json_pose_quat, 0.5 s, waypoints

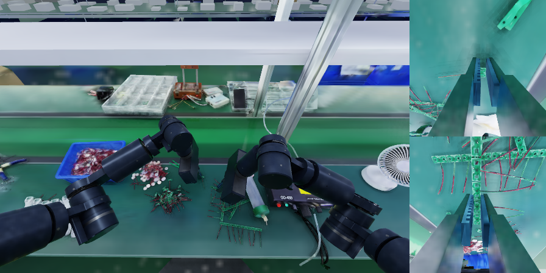R 441 -50 64, 10 36 -93, -97 25 0, 8. L 520 31 19, 0 -27 -96, 100 -1 0, 7. Base. Head 0 46. Camera 151 2 652, 69 1 -72, 1 -100 -1
{"right": {"position": [0.441, -0.050, 0.064], "rotation": [0.150, -0.601, 0.777, 0.113], "gripper": 0.008}, "left": {"position": [0.520, 0.031, 0.019], "rotation": [0.095, 0.703, 0.698, -0.098], "gripper": 0.007}, "base": [0.000, 0.000, 0.000], "head": [0.000, 0.803]}

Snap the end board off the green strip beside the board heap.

{"right": {"rotation": [0.149, -0.601, 0.777, 0.114], "gripper": 0.000}, "left": {"position": [0.519, 0.031, 0.020], "rotation": [0.096, 0.701, 0.700, -0.099], "gripper": 0.030}}
